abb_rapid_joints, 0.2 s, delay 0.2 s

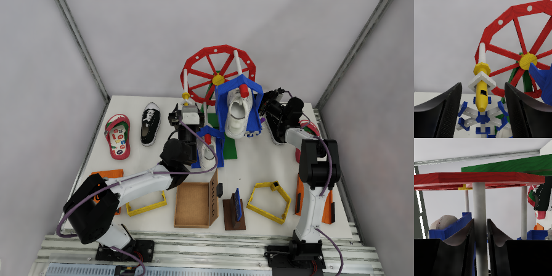R joints 1 128 86 51 -50 106, 554 -135 249, 60 79 11, -5 17 -98, 14. L joints -45 89 53 65 -46 24, 395 103 356, 93 8 35, 10 -100 -2, 55. Camera -127 33 931, 57 0 -82, 3 -100 3
T_ROB_R: MoveAbsJ [1.3,127.6,86.1,51.4,-50.0,105.9], vmax, fine, tool0;
T_ROB_R: g_MoveTo 14.1;
T_ROB_L: MoveAbsJ [-45.5,89.3,53.5,65.3,-45.6,24.4], vmax, fine, tool0;
T_ROB_L: g_MoveTo 54.5;

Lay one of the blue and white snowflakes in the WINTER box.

T_ROB_R: g_MoveTo 0.0;
T_ROB_L: MoveAbsJ [-44.7,90.5,53.6,65.2,-45.7,23.8], vmax, fine, tool0;
T_ROB_L: g_MoveTo 55.0;
